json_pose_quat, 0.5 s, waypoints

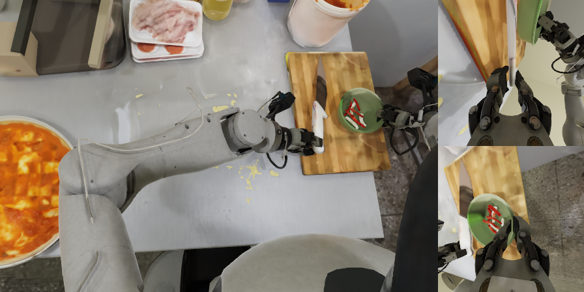R 431 -367 57, 54 16 -83, -17 -94 -30, 3. L 353 -179 51, 1 -90 -43, 1 -43 90, 12. Camera 144 189 831, 25 -14 -96, -5 -99 13
{"right": {"position": [0.431, -0.367, 0.057], "rotation": [0.122, -0.947, 0.124, -0.269], "gripper": 0.003}, "left": {"position": [0.353, -0.179, 0.051], "rotation": [0.533, 0.846, 0.005, 0.000], "gripper": 0.012}}

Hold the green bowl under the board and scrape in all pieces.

{"right": {"rotation": [0.123, -0.948, 0.122, -0.266], "gripper": 0.021}, "left": {"position": [0.352, -0.179, 0.050], "rotation": [0.533, 0.846, 0.006, 0.000], "gripper": 0.029}}
